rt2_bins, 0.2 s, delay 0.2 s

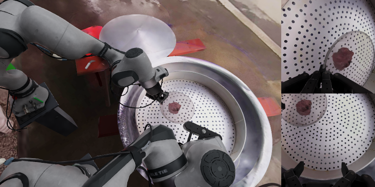R 428 -511 246, 23 12 -97, 40 -92 -2, 89. L 541 -268 167, 20 -39 -90, 46 -77 44, 3. Camera 227 -464 902, 31 37 -88, 77 -64 0

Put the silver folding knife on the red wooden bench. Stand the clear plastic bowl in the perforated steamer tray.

0 128 129 128 128 128 128 1 128 126 114 128 128 128 254
